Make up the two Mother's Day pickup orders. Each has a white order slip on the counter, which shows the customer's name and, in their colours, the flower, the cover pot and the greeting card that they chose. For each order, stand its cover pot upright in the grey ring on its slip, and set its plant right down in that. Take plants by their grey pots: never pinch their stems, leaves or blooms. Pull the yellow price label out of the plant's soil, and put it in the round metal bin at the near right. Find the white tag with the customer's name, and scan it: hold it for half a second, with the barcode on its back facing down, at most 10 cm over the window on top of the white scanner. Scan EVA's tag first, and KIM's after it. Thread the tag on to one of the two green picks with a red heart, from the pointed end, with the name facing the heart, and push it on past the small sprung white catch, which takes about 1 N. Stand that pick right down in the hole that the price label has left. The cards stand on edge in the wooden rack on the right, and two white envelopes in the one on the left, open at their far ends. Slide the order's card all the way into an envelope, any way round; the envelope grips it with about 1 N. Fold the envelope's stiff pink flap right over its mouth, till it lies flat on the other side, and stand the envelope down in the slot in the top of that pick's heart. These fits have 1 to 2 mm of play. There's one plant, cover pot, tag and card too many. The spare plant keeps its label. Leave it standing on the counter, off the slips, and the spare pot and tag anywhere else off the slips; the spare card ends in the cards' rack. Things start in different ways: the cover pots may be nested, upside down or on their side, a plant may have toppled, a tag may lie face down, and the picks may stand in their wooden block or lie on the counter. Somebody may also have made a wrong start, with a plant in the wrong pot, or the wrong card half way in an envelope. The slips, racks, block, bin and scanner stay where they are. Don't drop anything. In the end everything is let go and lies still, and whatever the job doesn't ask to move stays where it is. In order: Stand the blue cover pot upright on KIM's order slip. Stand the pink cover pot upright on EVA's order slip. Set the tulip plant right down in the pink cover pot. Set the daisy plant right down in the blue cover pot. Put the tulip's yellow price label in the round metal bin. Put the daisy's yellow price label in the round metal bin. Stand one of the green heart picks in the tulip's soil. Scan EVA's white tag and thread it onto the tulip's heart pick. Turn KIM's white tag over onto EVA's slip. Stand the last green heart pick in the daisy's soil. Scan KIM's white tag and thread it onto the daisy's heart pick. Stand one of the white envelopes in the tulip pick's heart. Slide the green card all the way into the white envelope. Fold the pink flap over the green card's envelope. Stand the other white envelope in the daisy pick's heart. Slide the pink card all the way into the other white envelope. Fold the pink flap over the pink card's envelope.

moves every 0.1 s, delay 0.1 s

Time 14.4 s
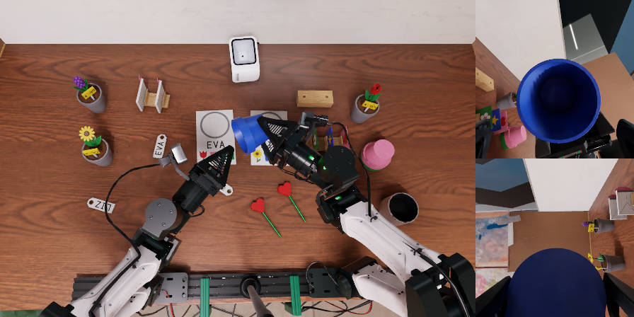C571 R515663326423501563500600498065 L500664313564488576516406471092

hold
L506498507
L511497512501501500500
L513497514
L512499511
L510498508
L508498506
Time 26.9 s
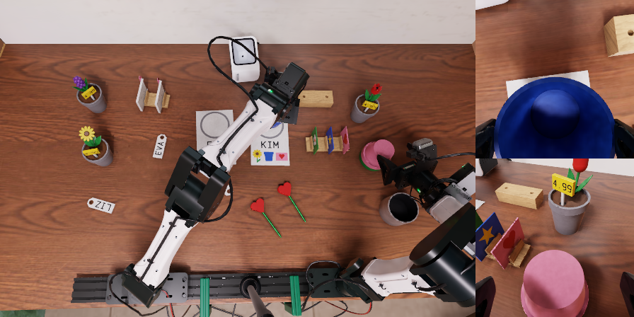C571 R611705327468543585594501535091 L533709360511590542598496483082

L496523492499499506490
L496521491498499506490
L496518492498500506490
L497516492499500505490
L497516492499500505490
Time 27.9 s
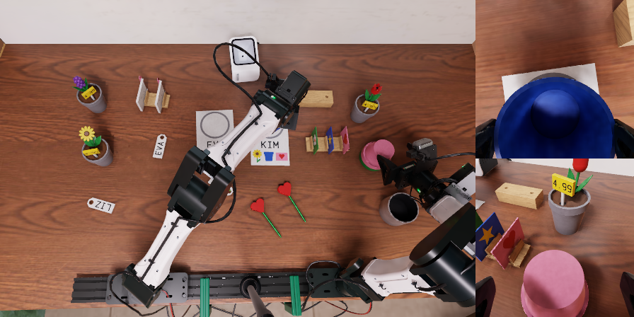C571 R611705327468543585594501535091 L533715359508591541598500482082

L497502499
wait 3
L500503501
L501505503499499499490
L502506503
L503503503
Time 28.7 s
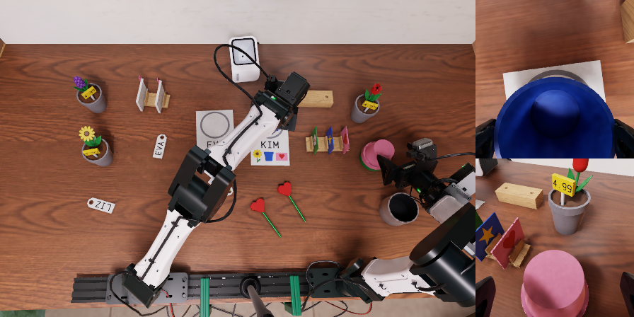C571 R611705327468543585594501535091 L532717358506591540599501483082

L504499503
L503499504
L503499504
L504499502
L503499501
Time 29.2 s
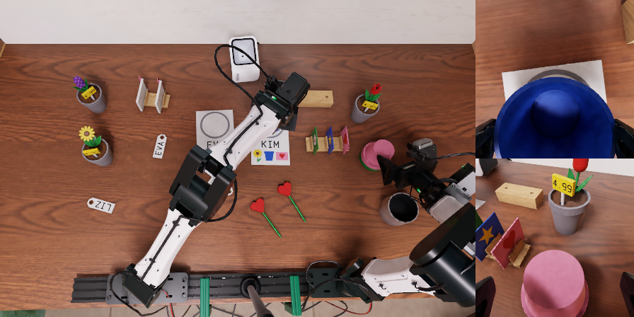C571 R611705327468543585594501535091 L532717359506591540599501483082

L502500500
hold
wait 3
R498508504 L502500500499500499514
R497514508 L501500500500500499510
R496518509 L501500500500500500509
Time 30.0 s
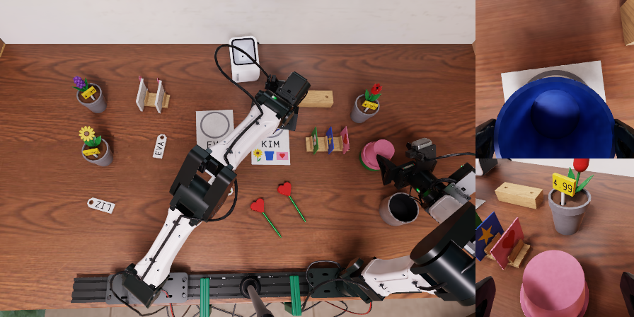C571 R610706327468542585594500535091 L533717359507591540599500483087

R497516507
R498512506499501501500
R499509506 L499498501
R499508506 L499499501
R500507505
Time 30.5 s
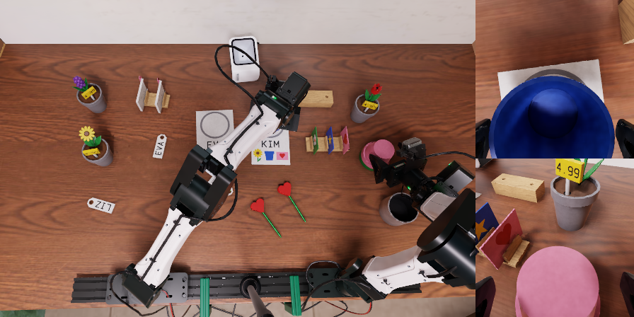C571 R609712330467543584593501536091 L533718359507591540599499483091

R499507505
R499507505
R500505504
R501502502
R502500502
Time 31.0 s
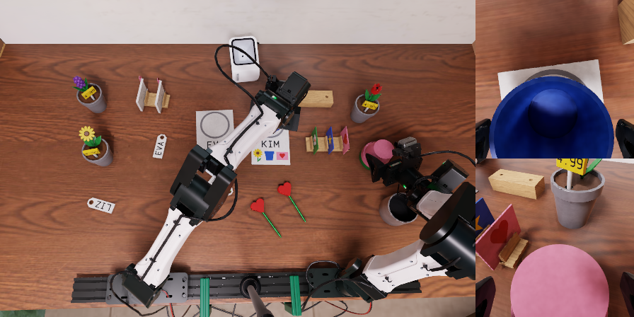C571 R608715331467543584593501536091 L533717359507591540599499483091

R501499502
R501499502
R501499502
hold
hold
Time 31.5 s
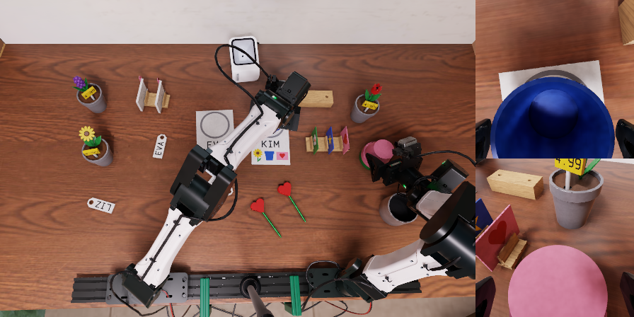C571 R608715332468543584594501535091 L533717359507591540599500483091

hold
R500499500501500499460
R500499500501499499460
R500500499500499500460
R500500500500500500460
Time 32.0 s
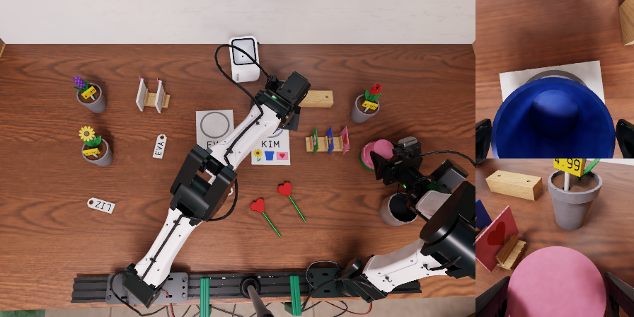C571 R608715332468543585594501535066 L533717359507591540599500483091

R500500500500500500460
R500500500500500500460
R501485501503499497490 L499485498501500498500
R502471502506499494490 L498471497503500497500
R502460502508500493490 L498456497505500494500
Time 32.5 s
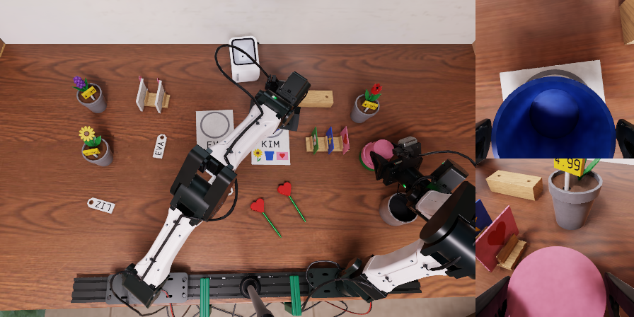C571 R608715332468543584594501535066 L533717359507591540599500483091

R503451502510500490490 L499441497508500491500
R499449498509500491490 L497437492509499484500
R496448495509500491490 L495443489510498478500
R498460497508500493490 L494461488505499483500
R496462500504499500490 L489472482503499483500
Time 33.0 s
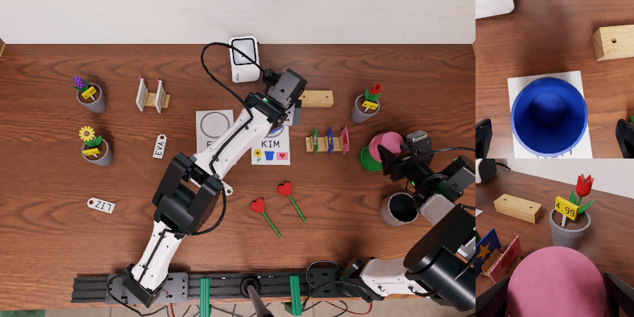C571 R608700331471539587593492535066 L533704358516586549598490484091

R492461501500498508490 L489477479504499480500
R495458505503498505490 L489479479502500483500
R488452508505497507490 L488471477503500481500
R477460505500496513490 L488468474506500477500
R472469502498497515490 L486472471505500478500
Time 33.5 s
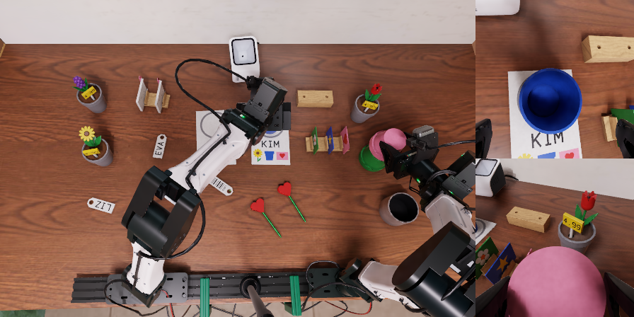C571 R603692330466540585593503535066 L527698352532577555595470486091

R475471501500498513490 L488474474503501481500
R476475500499499512490 L490478477502501484500
R474481497498498513490 L491481478502501485500
R467482496496498516490 L487477473504501481500
R460481495494499519490 L483472468506500477500
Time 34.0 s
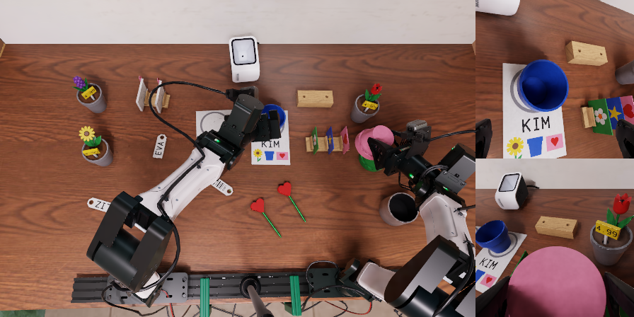C571 R593688330458539582591521536066 L522692345545565561587452486091

R468483496495500516490 L486477473503501483500
R469482496495500516490 L488478473503501483500
R467482496494500517490 L488478472504502481500
R469483497495500515490 L487483472503502483500
R469481497495501515490 L487479472503502482500
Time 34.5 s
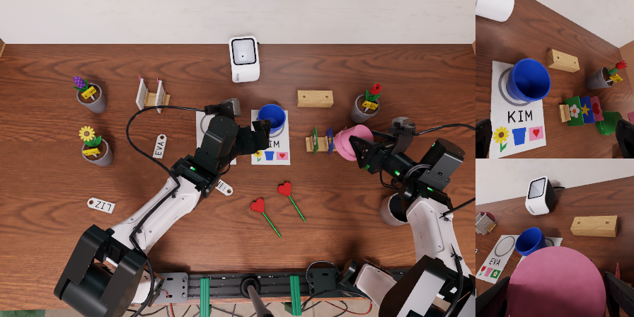C571 R579684329447536577583543536066 L516685336556548567574435485091

R466481497494502517490 L486479471504501481500
R470482497495502515490 L487482473503501483500
R470482497493502517490 L487482473504502483500
R468482498492502518490 L487482472504502481500
R471483498494502516490 L488486474503502484500
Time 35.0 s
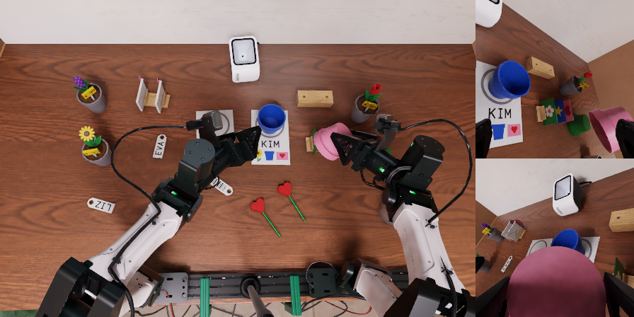C571 R564679328439532573572560534066 L511678329563530571558421481091

R470482497493503517490 L488485473503502483500
R468482497492503518490 L487483473504502482500
R473483498493503516490 L488487475503502484500
R473482498492503517490 L489487475504502483500
R470481498492503518490 L489487473504501482500
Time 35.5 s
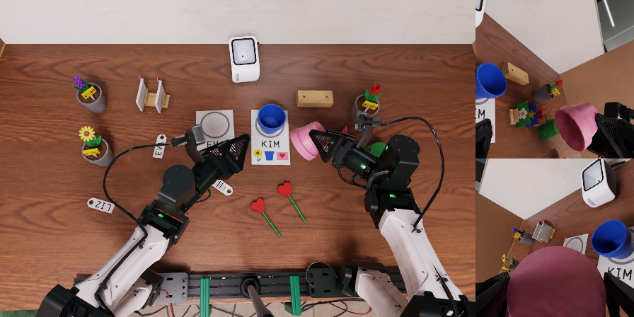C571 R549675327431526568557577529066 L506671321566510574540411476091

R476482498493503515490 L491491477503501485500
R475486500490504517490 L490488480503501484500
R471488503489504519490 L487485482504500482500
R465486502487503522490 L489490485502500486500
R466490502484504523490 L493497490499500492500
